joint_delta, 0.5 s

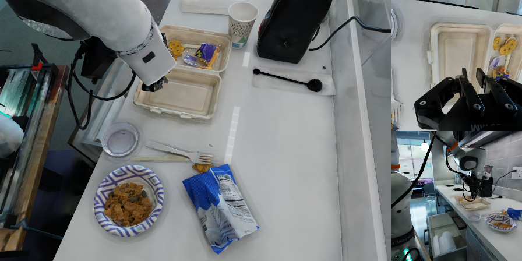R joints 10 -1 -7 -137 31 143 -7, 526 75 103, 16 33 -93, 22 91 36, 21. Camera 587 -308 539, 2 45 -89, 100 -5 -1

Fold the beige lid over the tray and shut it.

R474492435412720537234499
